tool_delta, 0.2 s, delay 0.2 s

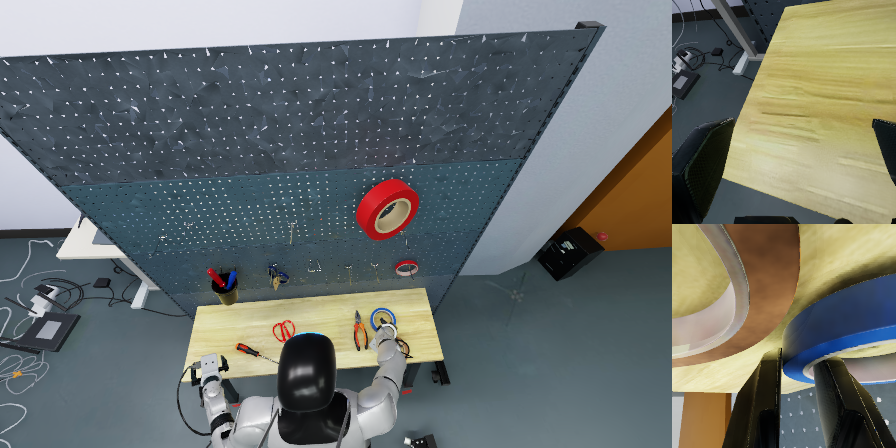R 206 1179 431, 32 82 49, -73 -12 68, 17. L -466 1110 291, -47 48 74, 88 31 35, 82. Camera 1198, -1 77 63, 100 1 0

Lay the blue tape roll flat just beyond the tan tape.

R500500500500500500513 L500500500
